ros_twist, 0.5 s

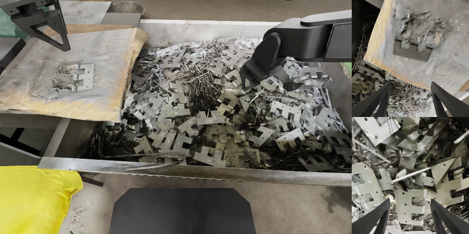R 575 -226 117, 9 -2 -100, -54 84 -7, 61. L 534 265 304, 4 -8 -100, 91 42 0, 60. Base. Camera 219 23 503, 51 0 -86, 0 -100 0

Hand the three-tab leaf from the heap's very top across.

right_twist: {linear: {x: 0.004, y: 0.003, z: 0.000}, angular: {x: -0.01, y: -0.01, z: 0.00}}
right_gripper: {position: 0.062}
left_twist: {linear: {x: 0.000, y: 0.000, z: 0.000}, angular: {x: 0.00, y: 0.00, z: 0.00}}
left_gripper: {position: 0.061}
cmd_vel: {linear: {x: 0.000, y: 0.000}, angular: {z: 0.000}}
